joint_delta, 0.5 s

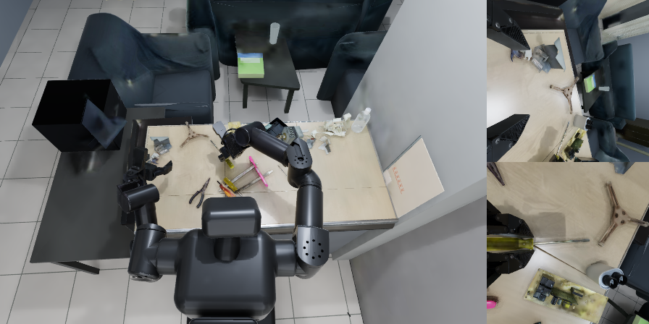R joints -88 -9 95 -62 -116 56 -32, 543 45 37, 27 18 -95, 58 -82 1, 22. L joints -2 11 17 -134 -29 72 -61, 484 333 114, 78 -23 -59, -28 -96 0, 103. Camera -140 -28 1260, 47 -1 -88, 2 -100 2

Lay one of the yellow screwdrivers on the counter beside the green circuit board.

R514506507509517488515478
